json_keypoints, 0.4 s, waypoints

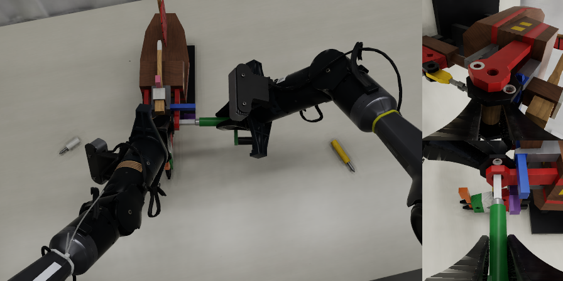R 371 -46 157, 8 69 -72, 99 -12 0, 15. L 375 63 153, 77 -34 -54, 56 -6 83, 17. Camera 76 18 904, 33 -4 -94, -13 -99 0
{"right": {"points": [361.0, -128.1, 243.5, 354.0, -43.6, 156.8, 388.3, -47.8, 156.8]}, "left": {"points": [283.3, 103.9, 218.1, 385.5, 61.6, 168.1, 365.1, 64.0, 137.8]}}

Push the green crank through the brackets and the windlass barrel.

{"right": {"points": [362.1, -124.2, 243.5, 362.8, -40.8, 156.8, 382.7, -43.2, 156.9]}, "left": {"points": [283.2, 103.9, 218.3, 381.3, 62.1, 162.1, 369.2, 63.5, 144.2]}}
